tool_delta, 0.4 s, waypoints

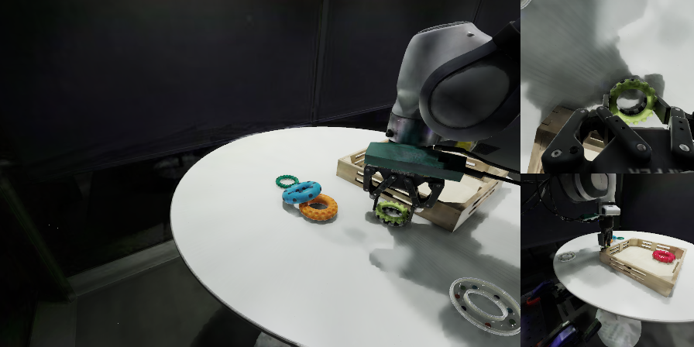R 274 346 433, 0 100 0, -83 0 56, 66. Camera 365, -2 49 87, 100 4 0

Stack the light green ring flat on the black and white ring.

R500499500500500500515
